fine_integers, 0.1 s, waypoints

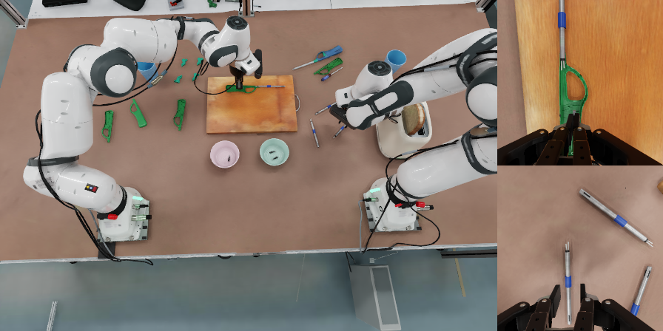R 313 -390 45, -1 0 -100, 69 72 0, 30. L 514 50 47, 0 1 -100, -100 2 1, 5. Camera -230 25 1098, 33 0 -94, -4 -100 -1
31339,-39043,4491,-11713,-29078,-5,3007,51357,5041,4728,-21980,22417,143,487

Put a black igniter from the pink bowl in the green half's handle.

31316,-39066,4564,-11693,-29065,58,3029,51472,4765,4720,-22096,22359,47,15
